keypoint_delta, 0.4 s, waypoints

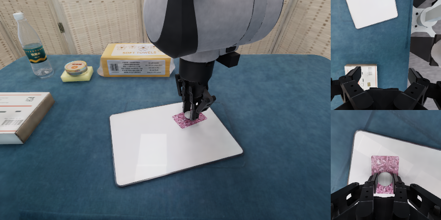R 69 309 361, 0 100 0, 49 0 -87, 26. L -250 41 236, 2 100 -4, -2 -4 -100, 85. Camera 342, 0 65 76, 100 0 0

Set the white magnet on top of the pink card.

R501503498508500483488500520
